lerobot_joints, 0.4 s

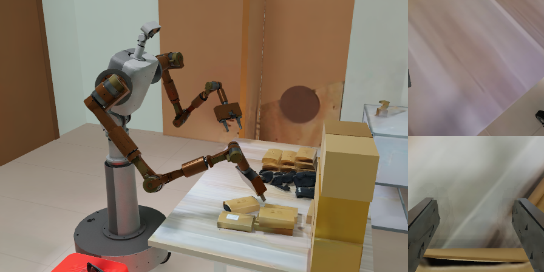R joints 154 -72 -89 -73 30 86 -19, 808 -288 47, 41 26 -88, 54 -84 1, 40. L joints 55 80 -91 -124 -32 96 12, 586 364 123, 43 -44 -79, -72 -70 0, 84. Base. Camera 915 -1858 892, -21 92 -34, 97 22 0
{"right_j1.pos": 154.1, "right_j2.pos": -72.3, "right_j3.pos": -89.1, "right_j4.pos": -73.1, "right_j5.pos": 30.4, "right_j6.pos": 86.1, "right_j7.pos": -18.5, "right_grip.pos": 48, "left_j1.pos": 54.7, "left_j2.pos": 79.7, "left_j3.pos": -90.9, "left_j4.pos": -123.7, "left_j5.pos": -32.4, "left_j6.pos": 95.6, "left_j7.pos": 12.3, "left_grip.pos": 100, "forward.pos": 0.0, "left.pos": 0.0, "turn_left.pos": 0.0}

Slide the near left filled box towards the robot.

{"right_j1.pos": 152.7, "right_j2.pos": -73.8, "right_j3.pos": -87.5, "right_j4.pos": -71.9, "right_j5.pos": 28.8, "right_j6.pos": 84.3, "right_j7.pos": -20.5, "right_grip.pos": 48, "left_j1.pos": 54.7, "left_j2.pos": 79.7, "left_j3.pos": -90.9, "left_j4.pos": -123.7, "left_j5.pos": -32.4, "left_j6.pos": 95.6, "left_j7.pos": 12.3, "left_grip.pos": 100, "forward.pos": 0.0, "left.pos": 0.0, "turn_left.pos": 0.0}
